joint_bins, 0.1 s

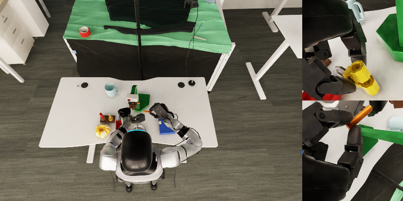R joints -29 -56 33 -24 53 42 -29, 311 -65 204, 8 86 -50, 100 -9 0, 9, tips 4 76 128, 3 92 123, -44 44 62. L joints -39 8 -44 44 40 43 2, 359 91 24, -2 8 -100, -100 1 2, 17, tips 17 -70 128, 17 -90 131, -33 -36 59. Camera -162 -46 1157, 50 -2 -86, -5 -100 0

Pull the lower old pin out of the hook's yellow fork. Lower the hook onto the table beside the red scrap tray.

128 128 128 128 128 128 128 0 128 128 128 128 128 128 128 128 128 128 128 128 128 128 128 128 0 128 128 128 128 128 128 128 128 128
